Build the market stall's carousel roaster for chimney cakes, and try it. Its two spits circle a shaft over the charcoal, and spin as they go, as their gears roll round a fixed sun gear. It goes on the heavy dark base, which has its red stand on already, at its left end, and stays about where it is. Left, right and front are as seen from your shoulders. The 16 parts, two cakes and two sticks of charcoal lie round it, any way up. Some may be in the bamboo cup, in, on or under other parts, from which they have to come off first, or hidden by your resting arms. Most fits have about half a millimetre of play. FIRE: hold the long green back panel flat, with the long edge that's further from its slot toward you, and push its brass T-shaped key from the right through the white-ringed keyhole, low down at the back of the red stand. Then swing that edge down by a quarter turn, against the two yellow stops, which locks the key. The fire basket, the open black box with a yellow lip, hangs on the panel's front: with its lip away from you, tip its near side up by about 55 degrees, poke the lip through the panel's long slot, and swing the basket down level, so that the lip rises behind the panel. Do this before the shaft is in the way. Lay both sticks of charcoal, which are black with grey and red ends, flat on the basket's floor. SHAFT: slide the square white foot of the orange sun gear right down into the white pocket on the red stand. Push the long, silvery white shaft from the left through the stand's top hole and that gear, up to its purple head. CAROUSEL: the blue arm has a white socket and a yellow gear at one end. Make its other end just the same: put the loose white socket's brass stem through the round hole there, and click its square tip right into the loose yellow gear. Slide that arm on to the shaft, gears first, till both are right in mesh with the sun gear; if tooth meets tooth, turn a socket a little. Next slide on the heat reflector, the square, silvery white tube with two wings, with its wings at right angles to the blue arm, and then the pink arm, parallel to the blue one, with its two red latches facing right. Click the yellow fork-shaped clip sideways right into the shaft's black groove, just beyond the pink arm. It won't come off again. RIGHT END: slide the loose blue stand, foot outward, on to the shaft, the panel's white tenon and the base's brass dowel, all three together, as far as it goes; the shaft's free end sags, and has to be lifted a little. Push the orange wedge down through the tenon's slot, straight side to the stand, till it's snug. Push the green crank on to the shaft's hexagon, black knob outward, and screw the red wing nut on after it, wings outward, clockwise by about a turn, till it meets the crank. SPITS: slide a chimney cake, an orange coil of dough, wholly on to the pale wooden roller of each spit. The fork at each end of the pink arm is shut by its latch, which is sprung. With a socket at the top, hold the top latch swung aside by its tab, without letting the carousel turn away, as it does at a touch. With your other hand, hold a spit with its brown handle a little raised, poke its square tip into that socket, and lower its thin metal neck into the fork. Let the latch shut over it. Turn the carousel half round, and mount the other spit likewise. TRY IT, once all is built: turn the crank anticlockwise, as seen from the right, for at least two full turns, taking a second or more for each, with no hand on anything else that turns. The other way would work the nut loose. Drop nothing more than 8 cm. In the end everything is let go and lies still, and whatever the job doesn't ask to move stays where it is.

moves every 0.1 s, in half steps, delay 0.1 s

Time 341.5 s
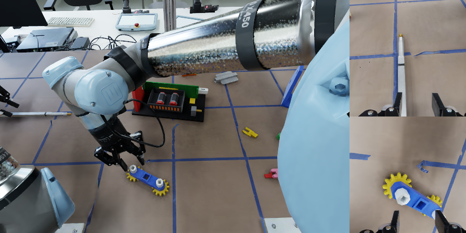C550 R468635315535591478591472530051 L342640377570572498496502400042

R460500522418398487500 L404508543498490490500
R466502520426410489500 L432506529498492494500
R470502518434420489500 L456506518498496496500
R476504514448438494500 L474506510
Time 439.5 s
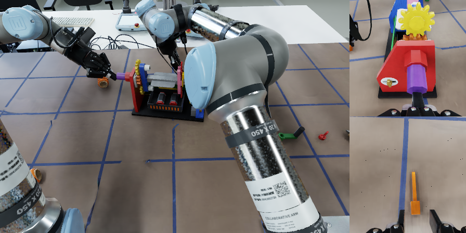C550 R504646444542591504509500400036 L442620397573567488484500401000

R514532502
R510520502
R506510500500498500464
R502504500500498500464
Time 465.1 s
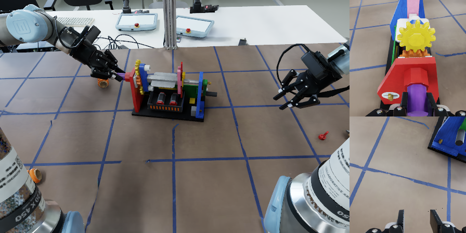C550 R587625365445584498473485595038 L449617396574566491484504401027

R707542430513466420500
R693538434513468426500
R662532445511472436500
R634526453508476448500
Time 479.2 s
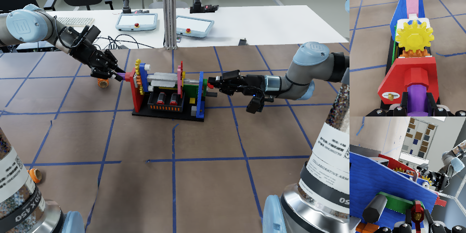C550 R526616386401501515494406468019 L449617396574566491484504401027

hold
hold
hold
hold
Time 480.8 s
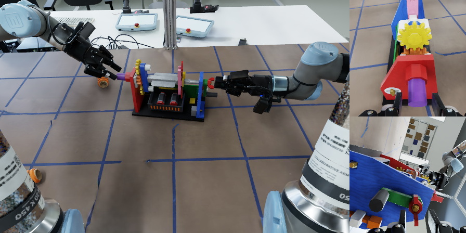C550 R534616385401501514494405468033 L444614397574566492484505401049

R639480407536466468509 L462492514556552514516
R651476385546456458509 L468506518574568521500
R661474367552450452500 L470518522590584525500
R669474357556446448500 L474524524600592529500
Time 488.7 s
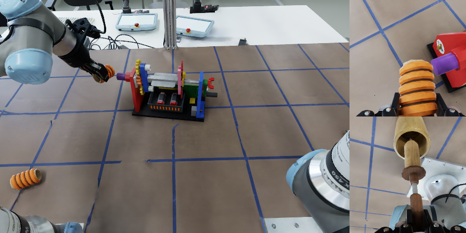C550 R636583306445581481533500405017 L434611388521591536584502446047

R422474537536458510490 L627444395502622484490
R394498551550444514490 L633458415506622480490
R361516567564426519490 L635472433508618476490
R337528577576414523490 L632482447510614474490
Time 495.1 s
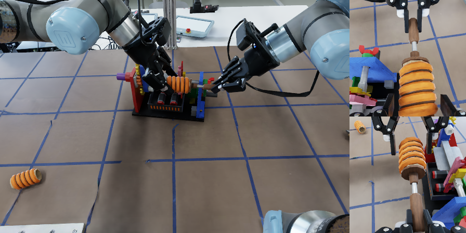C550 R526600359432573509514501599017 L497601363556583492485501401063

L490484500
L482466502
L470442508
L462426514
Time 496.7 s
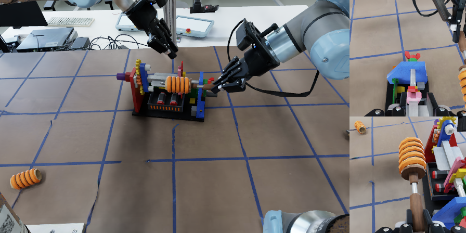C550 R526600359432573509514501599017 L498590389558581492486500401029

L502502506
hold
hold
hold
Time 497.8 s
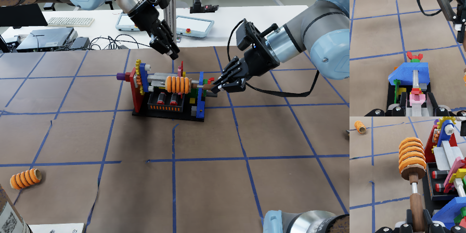C550 R526600359432573509514501599017 L500593390559581491486500401029

L528544496
L526538496
L522532496
L516522496
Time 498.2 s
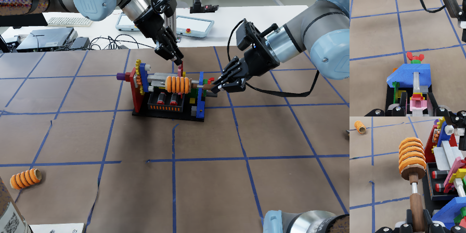C550 R526600359432573509514501599017 L503597390559581491486500401029

L510514498
L506508498500502502470
L502504498500502502470
L502504498500502502470
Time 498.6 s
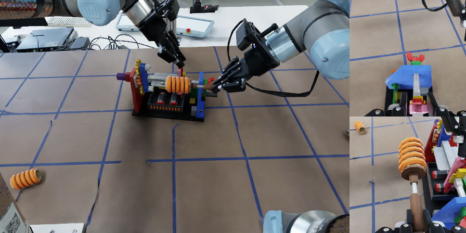C550 R526600359432573509514501599017 L504599390559581491486499401029

hold
L500502500500500500483
L500500500500500500488
L500500500500500500488
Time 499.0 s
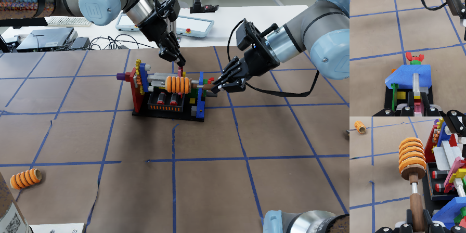C550 R526600359432573509514501599017 L504600390558581491485499401011

L500500500500500500488
L498502492502500500490
L498504484504500498490
L496506474508500498490
L494510466508500498490
L494514466508500498490
L494518468508500500490
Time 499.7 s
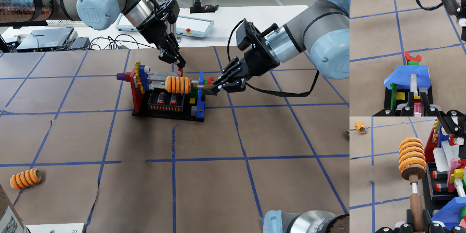C550 R526600359432573509514501599017 L504600387559581493485502401011

L496514478
L496512484
L496506492
L498504496
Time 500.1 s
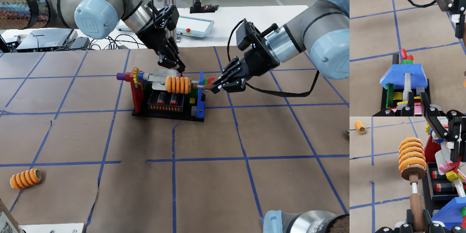C550 R526600359432573509514501599017 L504602384559581495485505401011

hold
hold
hold
hold
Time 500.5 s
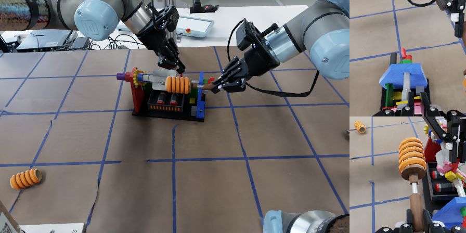C550 R526600359432573509514501599017 L504602384559581495485505401011

R490500502502508496490
R478500502504514492490
R454498504506530482490
R432496505508542474490
R424498509510548470490
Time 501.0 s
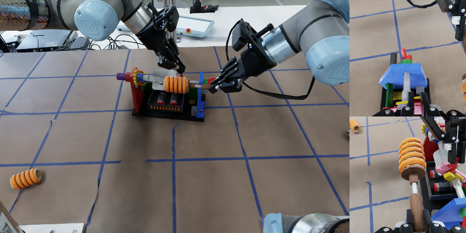C550 R523601360435575513519499598017 L504602384559581495485505401011

R422498511510552470490
R436504521510542476490
R452512530508534482490
R470516534506522490490
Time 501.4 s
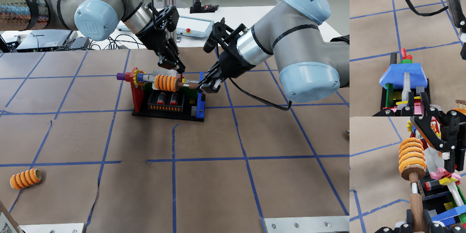C550 R515601361449582527537492593017 L504602384559581495485505401011

R484518538504514494490
R494514528502508498490
R498510520
R500504512
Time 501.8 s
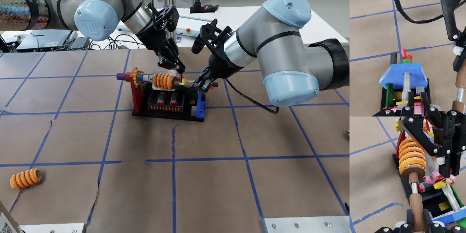C550 R512603365454583532543489589017 L504602384559581495485505401011

R500502506
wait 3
R494500506500498500490
R488500510500496502490
R486504516500492502490
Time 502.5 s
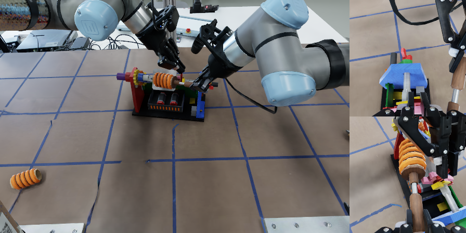C550 R512604366454583533544489589017 L504602384559581495485505401011

R486506520502488504490
R490508524502484506490
R494510526502482508490
R496510528502480508490
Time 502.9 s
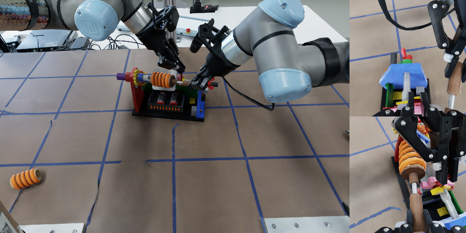C550 R510604369452582531540489591017 L504602384559581495485505401011

R498512528500480508490
R498510526500480508490
R498510524500482506490
R498508516500486506490
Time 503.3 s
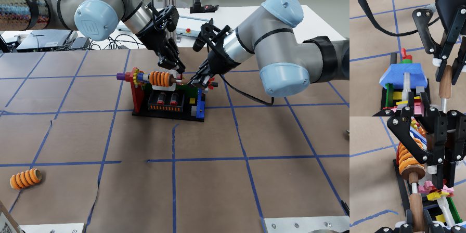C550 R510606372446580527532490594017 L504602384559581495485505401011

R498506510500490504490
R498504504
hold
hold
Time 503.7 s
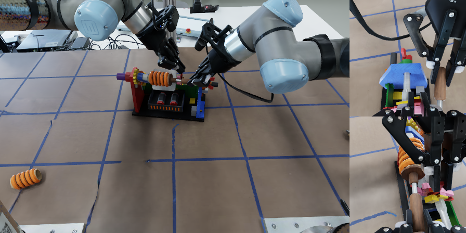C550 R510606374444579525529491595017 L504602384559581495485505401011

hold
hold
hold
hold
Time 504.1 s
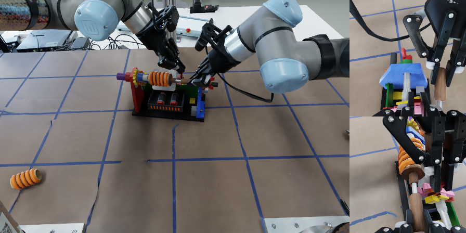C550 R509606374444579524528491595017 L504602384559581495485505401011

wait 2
R502502506502496500490
R502504512502492502490
R502508518504486506490
R502512522504484508490
R504516524504482512490
R504518526502482514490
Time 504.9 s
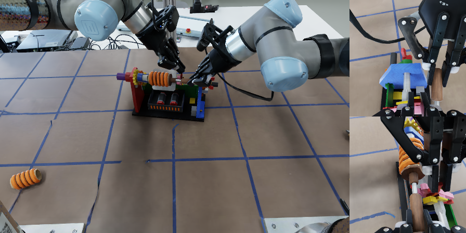C550 R510607375441578522524490597017 L504602384559581495485505401011

R504518524502482514490
R504516522502484512490
R502512516502490508490
R502508510502494506490
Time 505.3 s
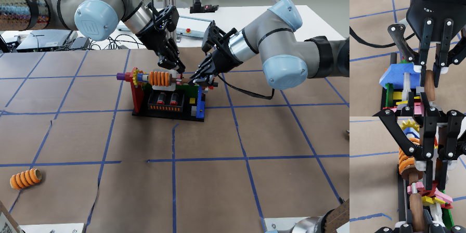C550 R510609378435574519517490598017 L504602384559581495485505401011

R502504506
hold
hold
hold
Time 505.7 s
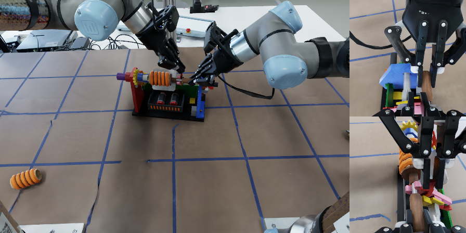C550 R510610379433573518515490598017 L504602384559581495485505401011

hold
hold
hold
R500502500500500500514
R500500500500500500514
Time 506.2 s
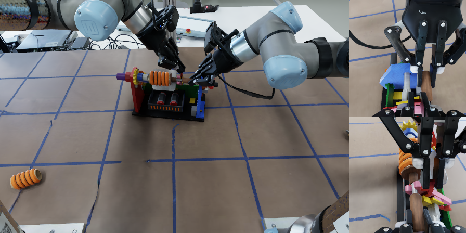C550 R510610379433572518515490598017 L504602384559581496485506401011

R502500500500500500514
R502500500500500498514
R500502498498500498509
hold
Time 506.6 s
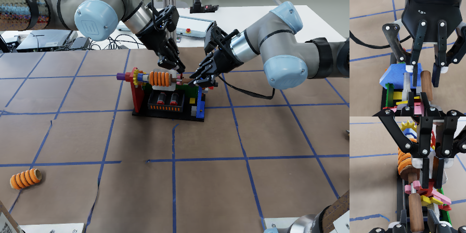C550 R510610379433572518515490598031 L504602384559581496485506401011

R512486496
R526470492
R546450490500500502500
R562434488502500504500
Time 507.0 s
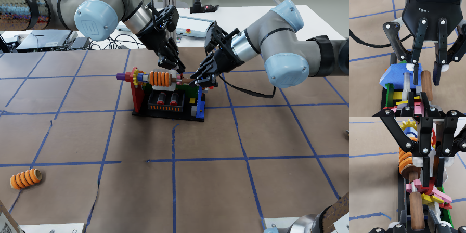C550 R512609379434573517515491598031 L504602384559581496485506401011

R572438499502498520505
R580446511504498534505
R588466529504498554505
R596484543503498570505
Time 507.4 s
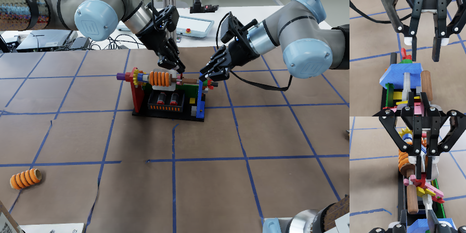C550 R520602378429568517515492599033 L504602384559581496485506401011

R602522553503498582500
R606554561505498588500
R604588563505500588500
R600610561505500582500
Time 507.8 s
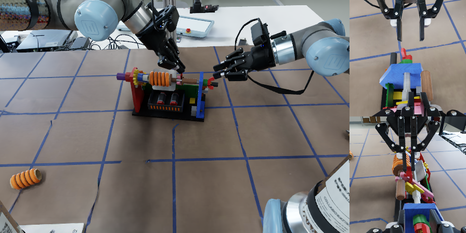C550 R531604383411543514514496599036 L504602384559581496485506401011

R578596549504502562500
R568596543504502554500
R562594536502502548500
R550580530502502540500
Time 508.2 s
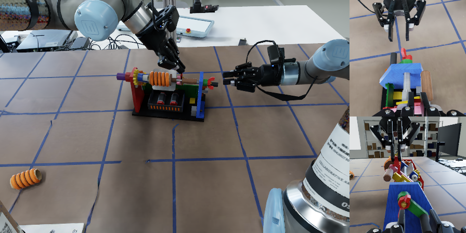C550 R540615389402517514514499599036 L504602384559581496485506401011

R540566524502502532500
R528544516502502522500
R518528510500500514500
R510516506500500508500
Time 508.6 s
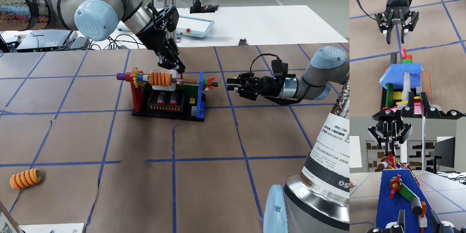C550 R545623392401502514514500599036 L504602384559581496485506401011

R506508504
R502504502
hold
hold
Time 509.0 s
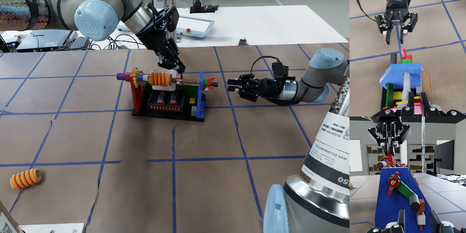C550 R546625393401500514514501599036 L504602384559581496485506401011

hold
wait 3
R484500504
R468502506
R450502508
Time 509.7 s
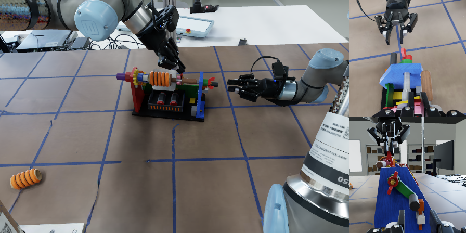C550 R546625393401500514514500599036 L504602384559581496485506401011

R438502510
R434500509
R434500509
R442500508
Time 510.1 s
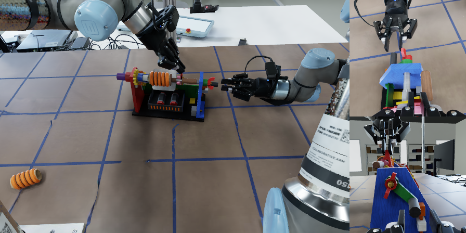C550 R539625394401500514514500599036 L504602384559581496485506401011

R450500506
R466500504
R478500502
R488500502500500500464
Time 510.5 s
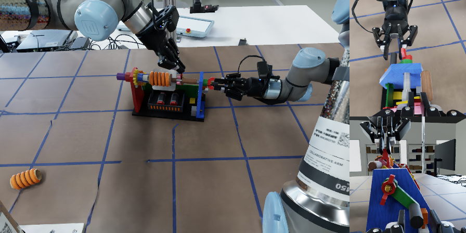C550 R533625395401500514514501599036 L504602384559581496485506401011

R494500500500500500464
R496500500500500500464
hold
R500500500500500500478
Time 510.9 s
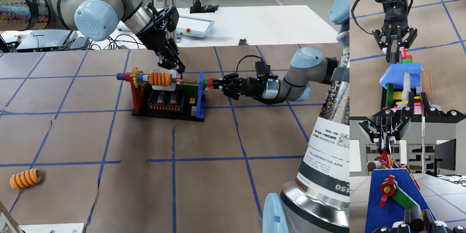C550 R532625395401500514514501599017 L504602384559581496485506401011

R502500500500500500483
R502500500500500500483
R502500500500500500483
L498498498500498500514
L498498498500498500508
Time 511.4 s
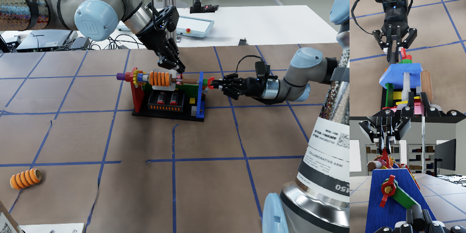C550 R532625395401500514514501599017 L504602384559581496485506401011

L498498498500498500508
L498498500500500500508
hold
L498498500
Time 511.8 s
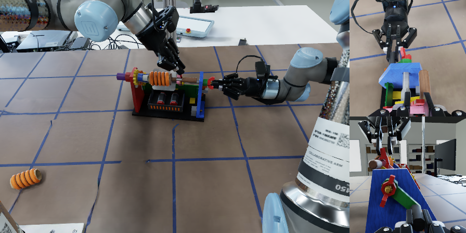C550 R532625395401500514514501599017 L504602384558581496485505401020

L498486500
L498474502
L494456502
L488444502
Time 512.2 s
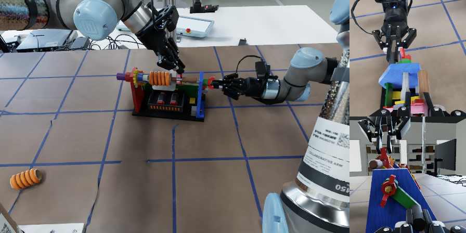C550 R532625395401500514514501599017 L504600384558581495485505401019

L478436504
L468434504
L466440504
L466448504
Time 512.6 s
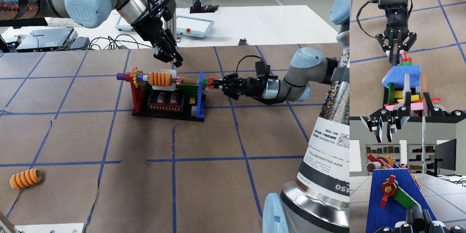C550 R532625395401500514514501599017 L501593384559581496485505401019

L476464502
L484476502
L492486502
L496494502
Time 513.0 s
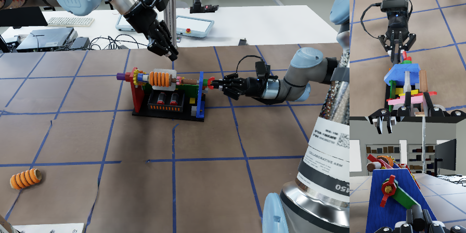C550 R532625395401500514514501599017 L498589384559581496485505401019

L498496502
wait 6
R500494506
R500486512
R500470518
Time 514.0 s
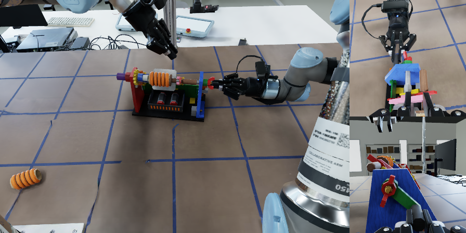C550 R532625395401500514514501599017 L498588385559581496485506401019

R502456524
R500436522
R500420518
R498412502
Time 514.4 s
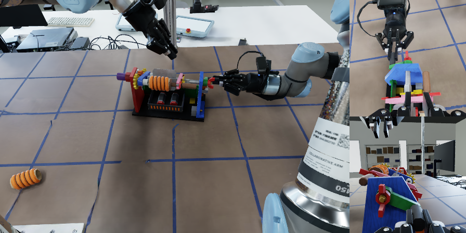C550 R533621397401500514514501599017 L498588385559581496485506401019

R496408486
R492414466
R490420448
R488438438
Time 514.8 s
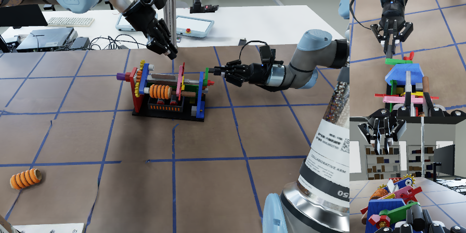C550 R532610397401500514514501599017 L498588385559581496485506401019

R489452430
R489470436
R488482442
R490490458
